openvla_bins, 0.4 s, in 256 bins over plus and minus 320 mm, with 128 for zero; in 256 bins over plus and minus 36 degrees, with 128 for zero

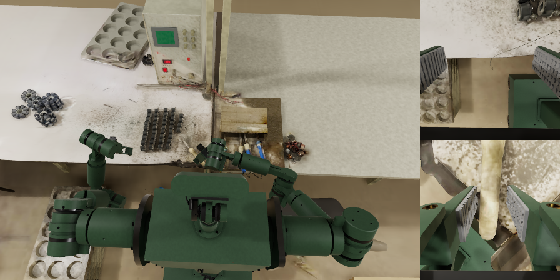R -51 94 1319, -25 25 94, 72 -60 35, 33. L -424 63 1219, 0 21 98, 100 6 -2, 85. Camera 1200, 1 -49 -87

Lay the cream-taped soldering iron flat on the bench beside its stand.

129 127 126 128 128 128 166 128 128 128 128 128 128 255
